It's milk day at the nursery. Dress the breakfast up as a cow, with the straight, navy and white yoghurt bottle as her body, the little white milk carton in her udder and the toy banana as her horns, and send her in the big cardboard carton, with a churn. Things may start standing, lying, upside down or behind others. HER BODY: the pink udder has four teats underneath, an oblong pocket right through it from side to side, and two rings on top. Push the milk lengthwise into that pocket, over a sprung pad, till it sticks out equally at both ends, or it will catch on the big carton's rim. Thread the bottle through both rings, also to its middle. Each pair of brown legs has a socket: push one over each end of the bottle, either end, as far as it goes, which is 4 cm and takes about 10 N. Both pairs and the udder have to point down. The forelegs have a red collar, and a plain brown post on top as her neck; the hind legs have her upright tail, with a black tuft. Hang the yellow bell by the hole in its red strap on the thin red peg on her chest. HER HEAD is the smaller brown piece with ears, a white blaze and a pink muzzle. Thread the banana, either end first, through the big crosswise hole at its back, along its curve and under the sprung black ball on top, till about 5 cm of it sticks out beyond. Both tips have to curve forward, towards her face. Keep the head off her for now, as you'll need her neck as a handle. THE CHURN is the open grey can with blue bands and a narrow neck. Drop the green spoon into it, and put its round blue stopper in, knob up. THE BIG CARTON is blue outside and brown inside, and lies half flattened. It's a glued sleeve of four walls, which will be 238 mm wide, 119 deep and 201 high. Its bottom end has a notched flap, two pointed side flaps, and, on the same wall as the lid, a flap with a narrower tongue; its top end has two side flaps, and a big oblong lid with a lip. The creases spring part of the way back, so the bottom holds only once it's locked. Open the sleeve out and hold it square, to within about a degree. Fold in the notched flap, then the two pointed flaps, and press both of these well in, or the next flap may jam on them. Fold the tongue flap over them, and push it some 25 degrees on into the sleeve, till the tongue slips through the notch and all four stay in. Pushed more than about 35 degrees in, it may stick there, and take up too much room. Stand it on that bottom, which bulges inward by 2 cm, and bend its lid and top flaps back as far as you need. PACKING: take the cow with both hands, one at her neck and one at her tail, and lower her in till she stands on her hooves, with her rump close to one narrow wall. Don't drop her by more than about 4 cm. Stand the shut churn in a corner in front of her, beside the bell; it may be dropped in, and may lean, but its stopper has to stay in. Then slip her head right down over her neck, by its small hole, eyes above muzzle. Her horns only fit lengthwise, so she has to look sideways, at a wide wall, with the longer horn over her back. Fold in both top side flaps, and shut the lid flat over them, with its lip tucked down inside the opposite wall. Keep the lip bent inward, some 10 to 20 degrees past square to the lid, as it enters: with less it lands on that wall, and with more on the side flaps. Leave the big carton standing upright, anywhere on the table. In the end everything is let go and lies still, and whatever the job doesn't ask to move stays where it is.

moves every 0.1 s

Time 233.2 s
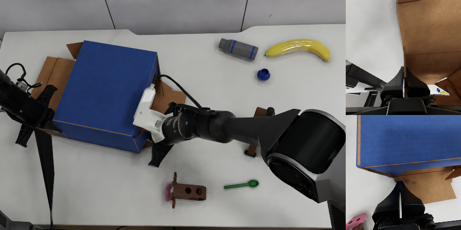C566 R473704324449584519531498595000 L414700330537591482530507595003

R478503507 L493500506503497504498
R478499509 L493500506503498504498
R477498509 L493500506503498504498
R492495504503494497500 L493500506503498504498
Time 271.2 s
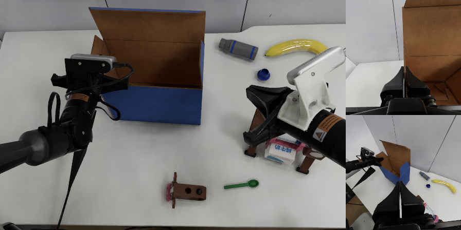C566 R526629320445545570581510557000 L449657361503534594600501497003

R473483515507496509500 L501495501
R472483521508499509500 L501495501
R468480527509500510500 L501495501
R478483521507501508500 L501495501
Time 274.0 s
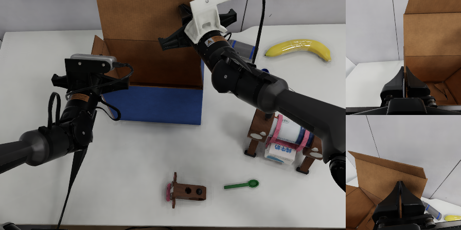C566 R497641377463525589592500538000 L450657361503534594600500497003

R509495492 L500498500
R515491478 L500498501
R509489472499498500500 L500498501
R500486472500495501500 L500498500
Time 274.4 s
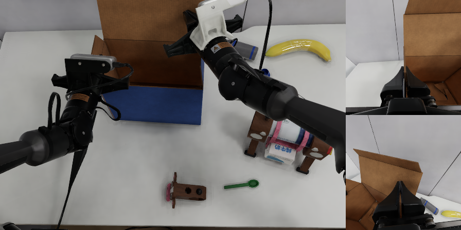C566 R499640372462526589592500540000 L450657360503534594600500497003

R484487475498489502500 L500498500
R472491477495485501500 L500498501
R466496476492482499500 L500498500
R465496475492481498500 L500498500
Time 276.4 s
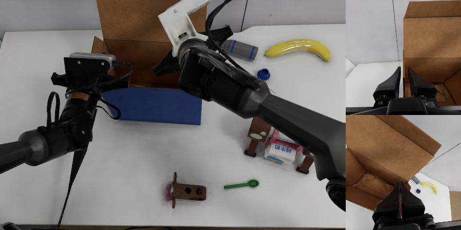C566 R501648358494568573589470535000 L450656361504532595600499497018

R502507493499504495500 L499504499
R502506494500503495500 L499504499
R502505495500503496500 L500504499
R502505495500503496500 L500504499
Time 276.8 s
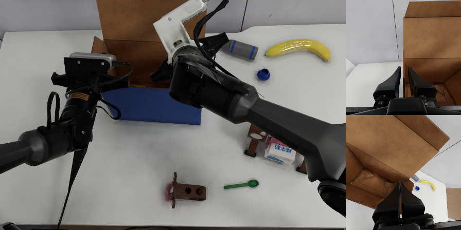C566 R500651356499569573588466533000 L450656361504532595600499497018

R502505495499503496500 L499503499
R502504495499503496500 L499504499
R502501497500502497500 L499504499
R503499498 L500504499
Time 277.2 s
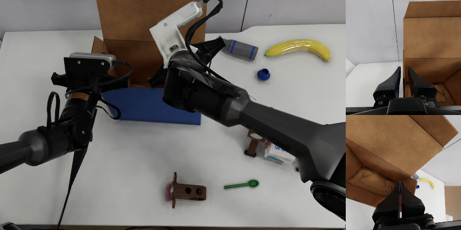C566 R500653355502570572587464532000 L450656361504532595600499497018

R503498499 L499504499
R503498500 L499503499
R503498500 L499504499
R503498499 L499504499
R503498499 L499504499
R503498500 L500504499
R503498500 L500504499
R503498500 L499504499
R503498500 L499504499
R503498500 L499504499
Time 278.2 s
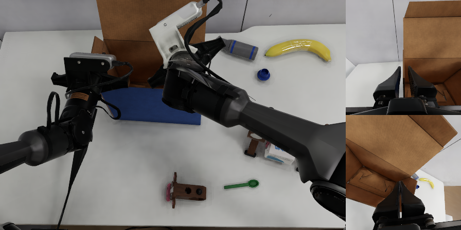C566 R500653355503569572587463532000 L450656361504532595600499497018

R503498500 L499504499
R502498500 L499504499
R501498500 L499504499
R501498499 L500504499
L500504499
L499504499
L499504499
L499504499
L499504499
L499504499
R501499500 L499496499
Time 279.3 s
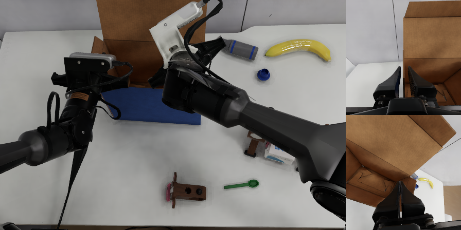C566 R500652355503569572587463532000 L450656361504532595600499497018

R502499501 L499488499
L504483502497503499500
L509482504495506496500
L515483506490511494532
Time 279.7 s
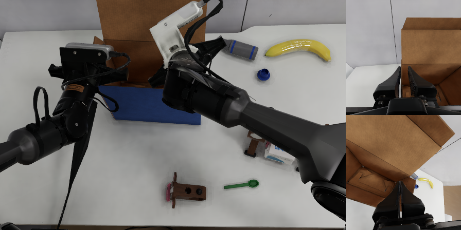C566 R500652355503569572587463532000 L452648362508533594600495493025

L517482507487515493532
L512481507487514492518
L505480507487510491500
L504502495483508495500
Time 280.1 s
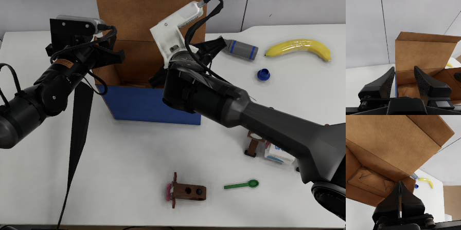C566 R500652354503569572587463532000 L455640365524542587597484481049

L507524484480508500500
L507529482483506502500
L499508492493503504500
L490491501501501506500
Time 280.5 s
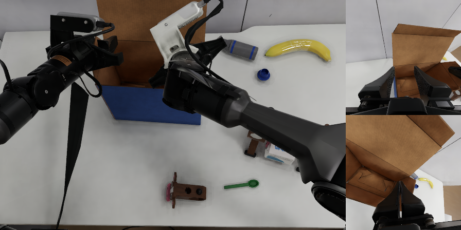C566 R500652354503569572587463532000 L456643363528552581596483478049

L477488497495500508500
L467485493489498509500
L472492490487498507500
R507501499 L478506488484497508500
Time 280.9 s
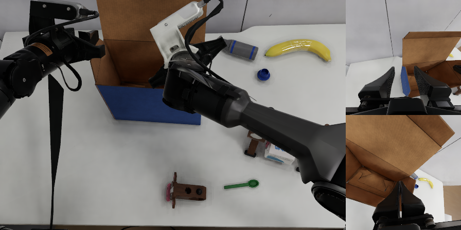C566 R500652354503569572587463532000 L448637362522558578597490480049

R513501499 L482516488481496510500
R518500499 L493529491480495512500
R517499500 L505541494479495512500
R512500500 L511540496483497510500
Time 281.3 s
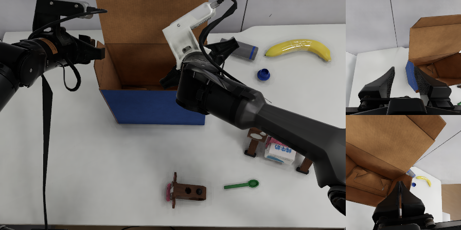C566 R507652354505569572587462531000 L445644360510575566599499486049

R514501500 L503528497489498506500
R516501500 L495515498494499503500
R519504500 L490508499497500501500
R519506500 L487507499
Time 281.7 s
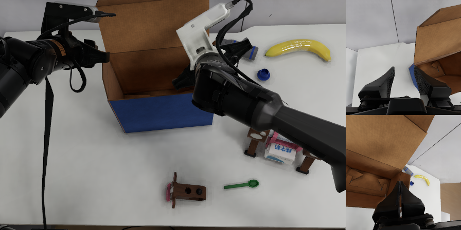C566 R513652353505569572587462531000 L444648360506578562599502487049

R516510500 L484508499
R514513500 L484508499
R512515501 L485510498
R511517501 L485512499
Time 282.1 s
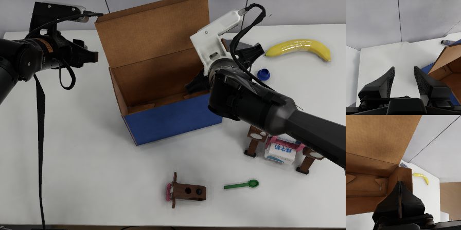C566 R519657352505570572587462531000 L438649361506579561599503487049

R506502498 L486515499
R501486494 L487517499
R498474491 L488521499
R498470490 L488524500
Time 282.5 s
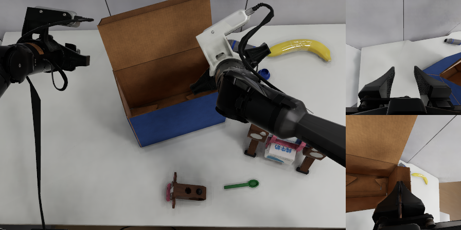C566 R521653351504569573587462531000 L433653361506579561599502487049

R497480492 L492511497
R497490495 L497500495
R497498497 L500493493
R496499498 L501494493
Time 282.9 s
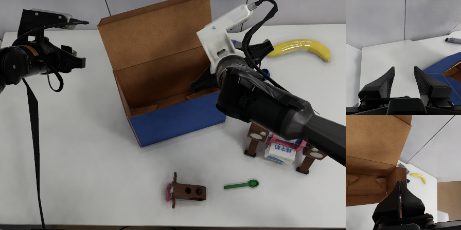C566 R521649350504569573587462531000 L431653360506579561599503486049

R496499498 L501493494
R496499498 L501494495
R496499498 L500494495
R496499498 L500494495
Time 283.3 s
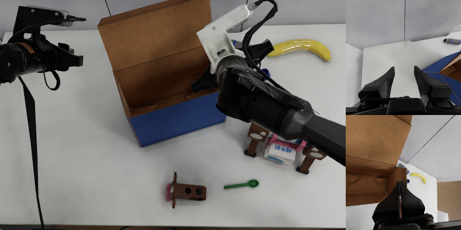C566 R521649350504569573587462531000 L431649359506579561599503486049

R496499498 L500494494
R496499498 L501495494
R496499498 L501496495
R496499499 L501499496
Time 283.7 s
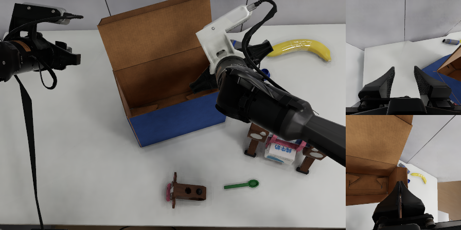C566 R521649350504569572587463531000 L431647358507579561599502486049

R498499500 L501501497
L501502498
L501503498
L501503498
L501503498
L501503498
L501503498
L501504498
L501504498
L501503498
L501503498
L501503498
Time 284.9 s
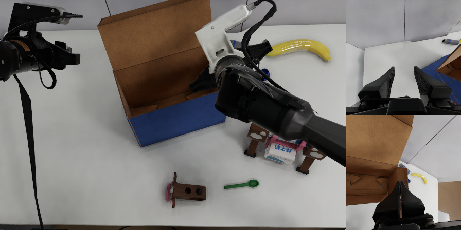C566 R520649350503569572588463531000 L431646358507579561599502486049

R493505506 L512497491497497500481
R486509512 L524490484496494500481
R484512514 L528486482497493501490
R489510510 L529485480497492501500
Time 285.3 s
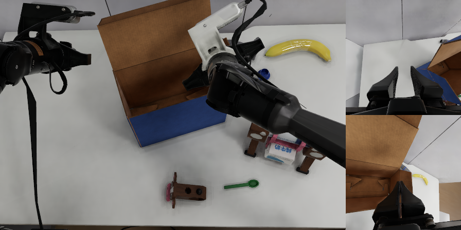C566 R517651352504570572587463531000 L438643354503581559600502492031

R494505506 L530486479497491501500
R497502503 L524490482498492501500
R498501502 L525493481498491502500
R498501502 L528495479498489502500
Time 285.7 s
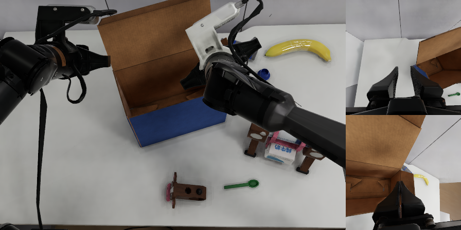C566 R516652353504570572587463531000 L447639348497582558600503501031

R499501502 L521498485498492502500
R499501502 L520503485498490502500
R498501502 L521507485498490503500
R498501502 L518507487498492502500
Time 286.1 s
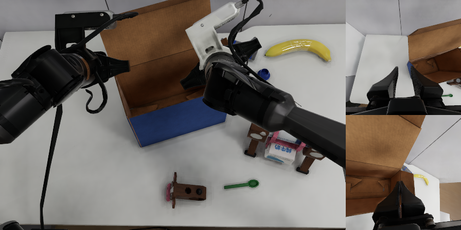C566 R516652353504570572587463531000 L454638342491582556599503511031

R498501502 L515507489498492503500
R499501502 L514506490499493503500
R499501502 L514506490499493503500
R499501502 L511506491499494503500
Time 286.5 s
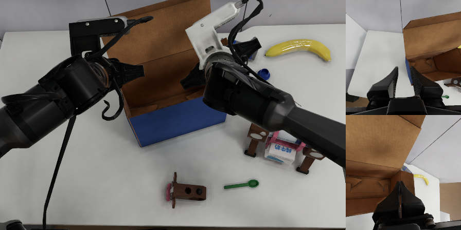C566 R516652353504570572588463531000 L459639339486583555598504519031

R498501502 L508506493499495503500
R498501502 L507507494499496503500
R498501501 L506507495499497503500
R498500501 L506507496499497503500
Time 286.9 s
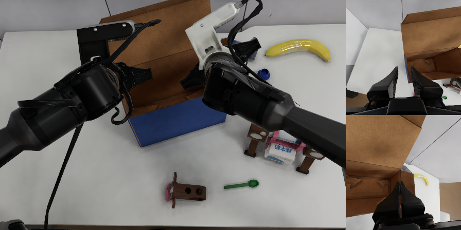C566 R516652353504570572587463531000 L462640337483583554597505523031

R498500501 L503508498499498503500
L501509499
L500508499
L500507499
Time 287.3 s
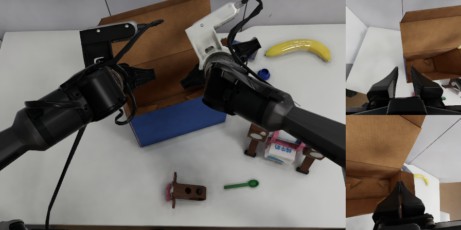C566 R516652353504570572588463531000 L462641337483583554597504525031

L499507499499501503500
L499507498499501503500
L498507498499501504500
L498507498499500503500
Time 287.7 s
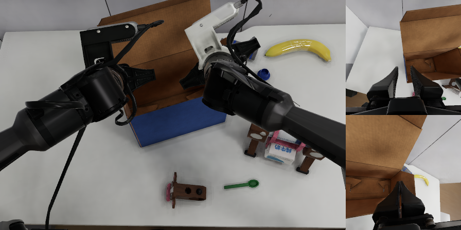C566 R516652353504569572587463531000 L462641337483583554597504525031

L499507499499500503500
L499507499499501503500
L499507499499501503500
L499507499499501504500
L499506499499501503500
L499506499499501503500
L499506499499501503500
L499506499499501503500
L499506499499501503500
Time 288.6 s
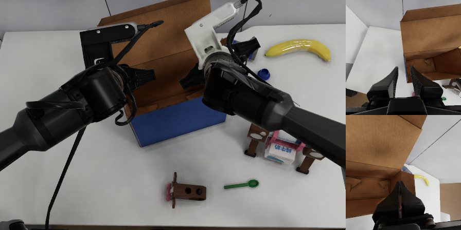C566 R516652353504569572587463531000 L462641337482583553597504525031

L499506499499501503500
L500504499
L500503499
hold
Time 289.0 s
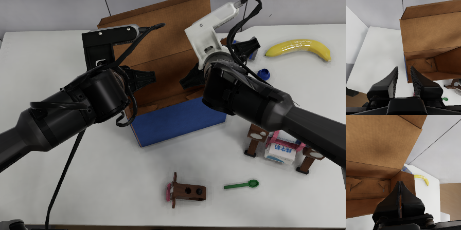C566 R516652353504569572587463531000 L462642336481583553597506525031

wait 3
L501507500500497501500
L502513501500493501500
L502518501500491500500
L501519501500491499500
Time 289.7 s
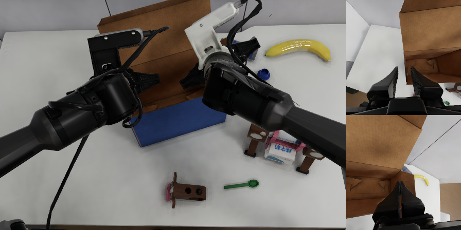C566 R516652353504569572587463531000 L462647337477582552595508530031

L501518501500494499500
L501517501500496499500
L502516501
L503516502
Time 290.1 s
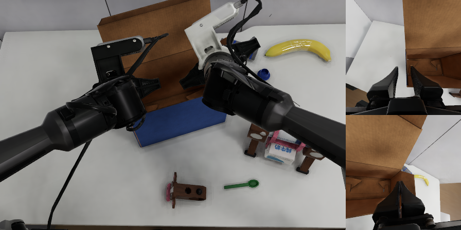C566 R516652353504569572587463531000 L462653336474583550594509534031

L503516502
L502517502
L502511502501500498469
L502506502501500498469
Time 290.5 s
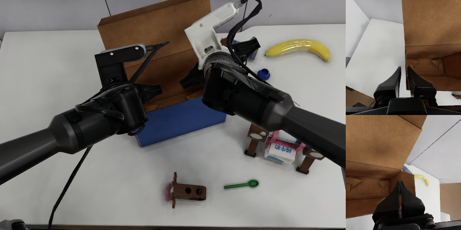C566 R516652353504569572587463531000 L462657336474583550594509534009

L501501502501499498484
hold
hold
hold
R499500500 L499500505501501498498
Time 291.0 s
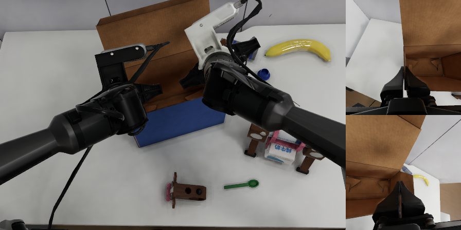C566 R516652353504569572587463531000 L462657336474583550594509533003

R497500501 L497500508501502498498
R496500501 L495499510501505498498
R494499501 L493499512501506499498
R492498501 L489499516501509499498
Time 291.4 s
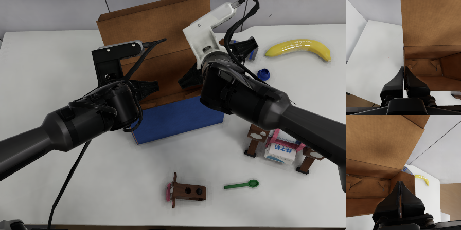C566 R514653354504569572587463532000 L461657339478582552595507530003

R490498500 L487499520501511499498
R489498500 L485499524501513499498
R489498500 L485499525500514498498
R490498500 L486498524500513498498
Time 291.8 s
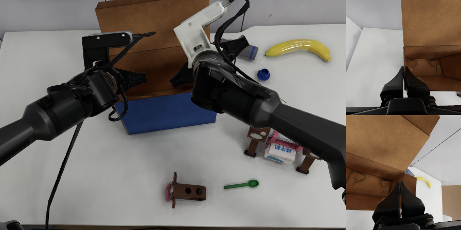C566 R510652355502569573587463532000 L456657347486582555598506517003

R491498500 L488498523500513497498
R492499499 L490499522500512497498
R492499499 L491499521500512497498
R494500498 L494499517501509497498
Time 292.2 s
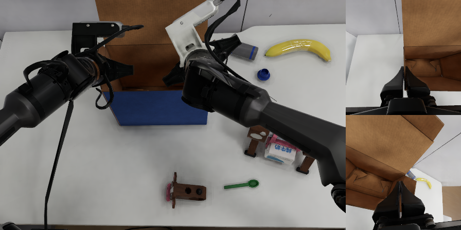C566 R507652356502568573587463532000 L452657354494583556600505503003

R496500498 L497500514501507497498
R497500498 L499500511500505498498
R498500498 L499501510500504498498
R504501498 L500500507500503493498
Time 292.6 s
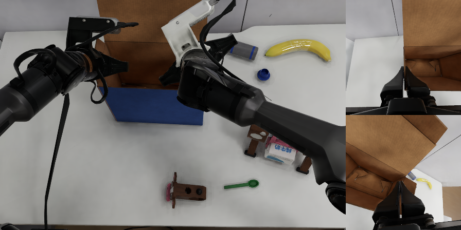C566 R505652356502568573587463532000 L450657357499582557600503498003

R510502497 L501501505500502488498
R514504497 L501500504499501485498
R517503496 L501501501499500483498
R516500498 L501501500499500481498
